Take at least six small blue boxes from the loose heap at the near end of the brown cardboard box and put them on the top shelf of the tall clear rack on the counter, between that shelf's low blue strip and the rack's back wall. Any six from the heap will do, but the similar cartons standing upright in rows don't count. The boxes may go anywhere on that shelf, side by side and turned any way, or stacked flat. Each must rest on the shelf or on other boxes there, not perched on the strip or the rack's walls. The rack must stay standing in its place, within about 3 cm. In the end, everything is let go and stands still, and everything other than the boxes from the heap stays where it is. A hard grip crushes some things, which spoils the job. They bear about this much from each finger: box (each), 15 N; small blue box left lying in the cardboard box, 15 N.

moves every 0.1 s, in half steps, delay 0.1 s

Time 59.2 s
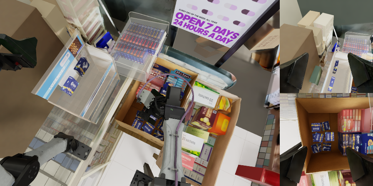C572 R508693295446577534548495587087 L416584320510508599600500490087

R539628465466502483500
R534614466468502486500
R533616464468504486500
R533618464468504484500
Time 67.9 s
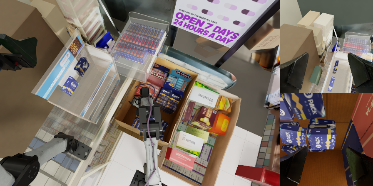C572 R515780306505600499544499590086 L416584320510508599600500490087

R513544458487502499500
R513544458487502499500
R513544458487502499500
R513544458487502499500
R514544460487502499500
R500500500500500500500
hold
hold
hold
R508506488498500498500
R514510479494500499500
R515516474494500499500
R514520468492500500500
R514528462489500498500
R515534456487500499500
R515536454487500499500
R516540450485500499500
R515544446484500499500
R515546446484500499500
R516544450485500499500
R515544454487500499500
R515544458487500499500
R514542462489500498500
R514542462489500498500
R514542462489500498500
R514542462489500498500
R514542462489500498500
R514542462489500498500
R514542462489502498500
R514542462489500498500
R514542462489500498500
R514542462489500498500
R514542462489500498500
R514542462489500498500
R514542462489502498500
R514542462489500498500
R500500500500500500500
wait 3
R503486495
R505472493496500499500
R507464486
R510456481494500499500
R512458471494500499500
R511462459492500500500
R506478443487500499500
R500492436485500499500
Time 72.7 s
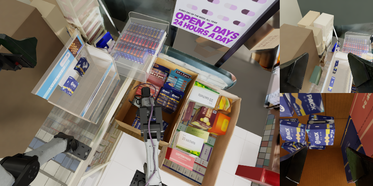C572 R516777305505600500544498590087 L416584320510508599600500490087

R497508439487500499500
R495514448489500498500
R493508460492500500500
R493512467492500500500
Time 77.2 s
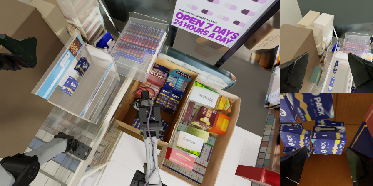C572 R516786301506600494545502589087 L416584320510508599600500490087

hold
R505508503
R507514503
R507514503
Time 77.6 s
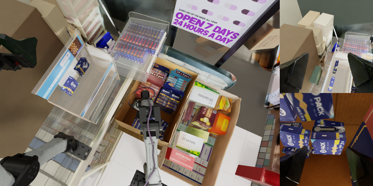C572 R516787302506600495544502590087 L416584320510508599600500490087

R506516501
R505516505
R506514509
R505514505
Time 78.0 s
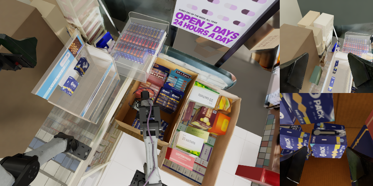C572 R516789302506600494543503590087 L416584320510508599600500490087

R506514501
R506510501
R505508503
R506504507
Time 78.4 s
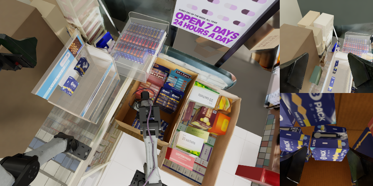C572 R516791301506600493543504590087 L416584320510508599600500490087

R504502509
R504502509
R504502509
R506502509
R504502507
R502502508
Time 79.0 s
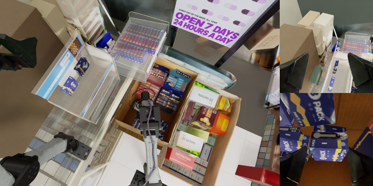C572 R517791301506600493544503590087 L416584320510508599600500490087

R499502506
R497500507
R499500504
hold
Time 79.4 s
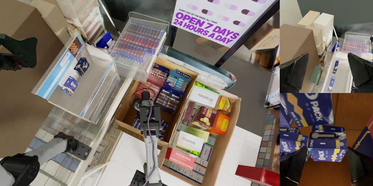C572 R517791302506600494544502590087 L416584320510508599600500490087

hold
hold
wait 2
R500500498500500500495
R500500498500500500495
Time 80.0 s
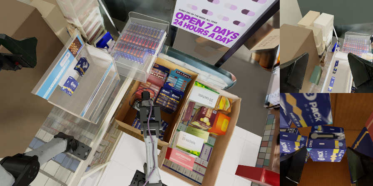C572 R517792302506600495544502590086 L416584320510508599600500490087

R500500498500500500494
R500500498498500500494
R499500496498500500494
R499500496498500500494
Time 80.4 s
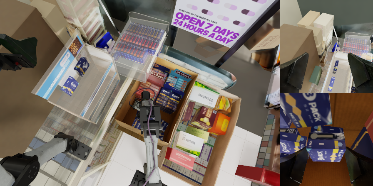C572 R517792302506600495544502590077 L416584320510508599600500490087

R499500496498500500494
R499500496498500500494
R499500496498500500494
R500500498498500500494
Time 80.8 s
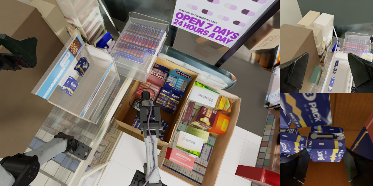C572 R517792302506600495544502590069 L416584320510508599600500490087

R500500498498500500494
R500498498500500500495
R500498498500500500495
R500500498498500500507
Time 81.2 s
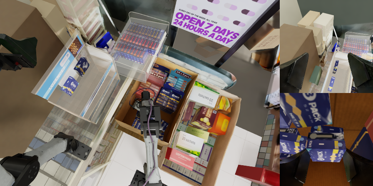C572 R517792302506600495544502590068 L416584320510508599600500490087

hold
hold
hold
R500498498
R500498500
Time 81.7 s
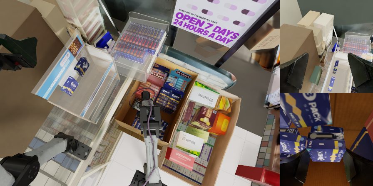C572 R517791302506600495544502590068 L416584320510508599600500490087

R500496502
R499492504
R502474510
R503458512
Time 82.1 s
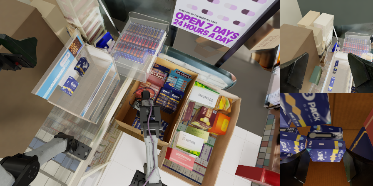C572 R517791302506600494544503590068 L416584320510508599600500490087

R510430510
R519404510
R529368510509500502500
R537342510513500503500
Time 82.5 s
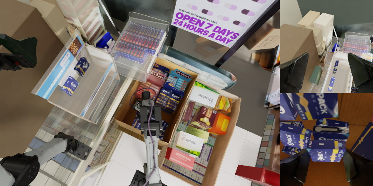C572 R519785299506599489544507589068 L416584320510508599600500490087

R539330508519498512500
R537330502521496520500
R529338494523494532500
R521346491527492537500
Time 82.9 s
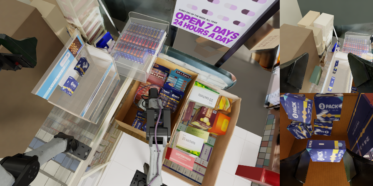C572 R526761297500600497546503589068 L416584320510508599600500490087

R503344493528490543500
R485340499528488545500
R464336506531486547500
R452336504531486549500
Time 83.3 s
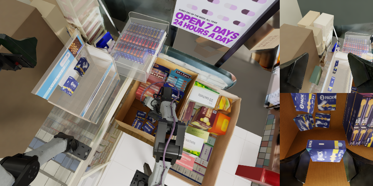C572 R530742297484599507545501589068 L416584320510508599600500490087

R441338501528488551500
R435340502528490551500
R430338509528490551500
R429330520531490550500
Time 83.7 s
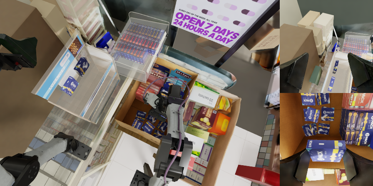C572 R524721297464592516543501590068 L416584320510508599600500490087

R443366519529492539500
R440364515529494539500
R436358514529494541500
R425336522533494546500
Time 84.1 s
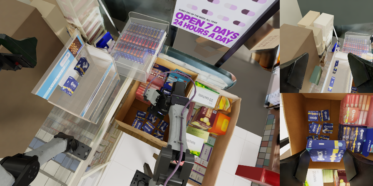C572 R517706299448582523541501591068 L416584320510508599600500490087

R439360521530496536500
R432354519531496538500
R421352515530496543500
R409336522533496548500
